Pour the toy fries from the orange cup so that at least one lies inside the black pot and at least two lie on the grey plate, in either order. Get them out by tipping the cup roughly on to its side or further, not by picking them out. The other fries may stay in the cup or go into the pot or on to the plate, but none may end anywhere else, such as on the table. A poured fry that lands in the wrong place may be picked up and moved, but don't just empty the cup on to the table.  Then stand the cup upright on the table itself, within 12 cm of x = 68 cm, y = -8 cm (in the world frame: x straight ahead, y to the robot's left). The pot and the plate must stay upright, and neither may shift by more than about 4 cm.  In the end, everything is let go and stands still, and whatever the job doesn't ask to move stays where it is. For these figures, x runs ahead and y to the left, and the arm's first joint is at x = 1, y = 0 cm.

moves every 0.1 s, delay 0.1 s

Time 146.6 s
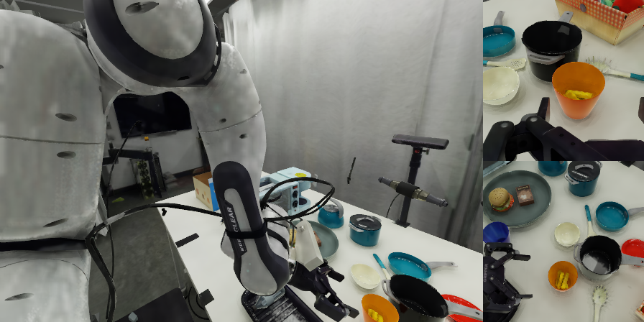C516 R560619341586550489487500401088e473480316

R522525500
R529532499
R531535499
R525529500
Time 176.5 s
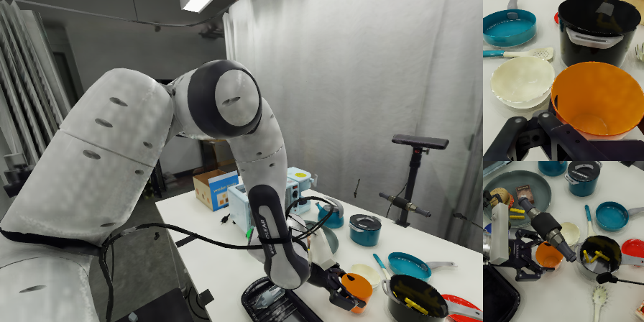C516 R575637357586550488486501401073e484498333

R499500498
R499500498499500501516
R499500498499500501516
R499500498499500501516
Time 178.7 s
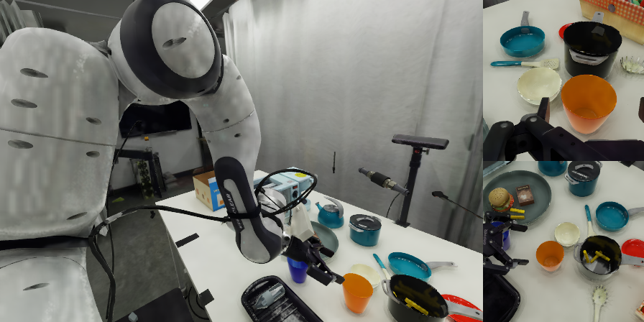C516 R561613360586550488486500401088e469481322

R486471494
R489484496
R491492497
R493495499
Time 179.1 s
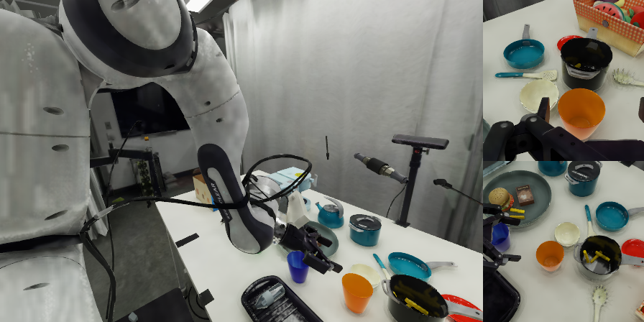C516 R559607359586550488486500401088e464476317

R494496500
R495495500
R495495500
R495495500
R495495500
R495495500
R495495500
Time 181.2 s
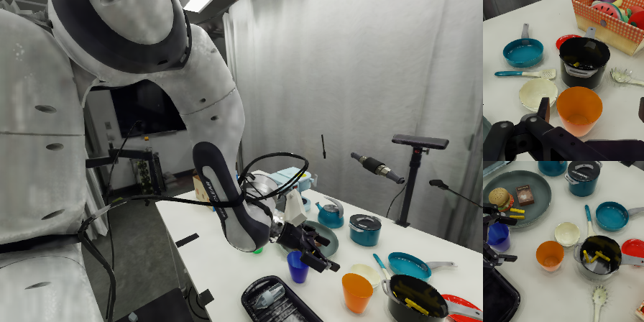C516 R557605359585550487485500401088e462475316

hold
hold
hold
hold
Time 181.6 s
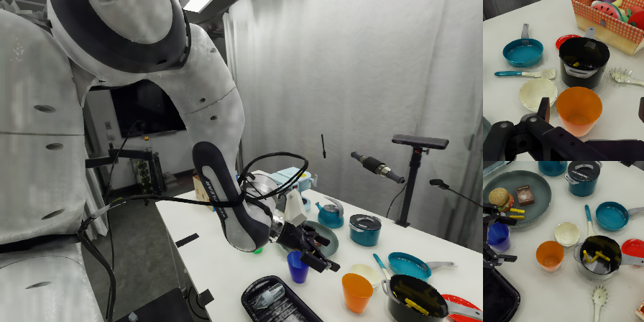C516 R557605359585550487485500401088e462475316

hold
hold
hold
hold
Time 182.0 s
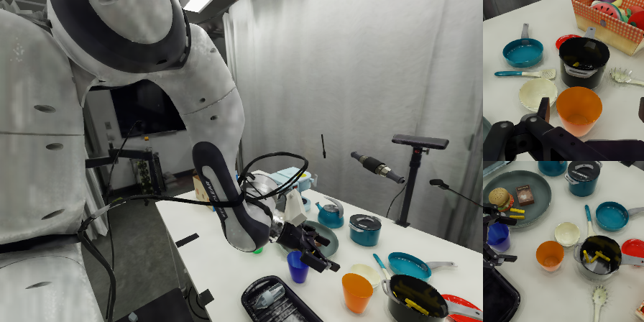C516 R557605359585550487485500401088e462475316

hold
hold
hold
hold
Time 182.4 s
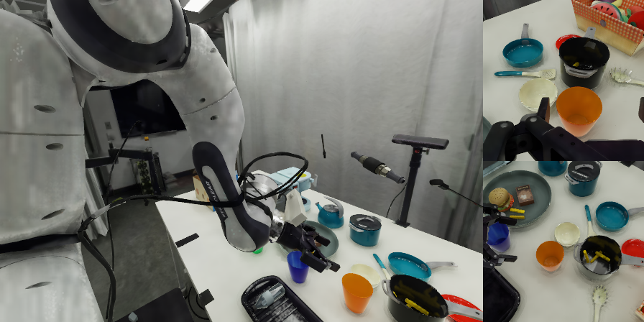C516 R557605359585550487485500401088e462475316

done
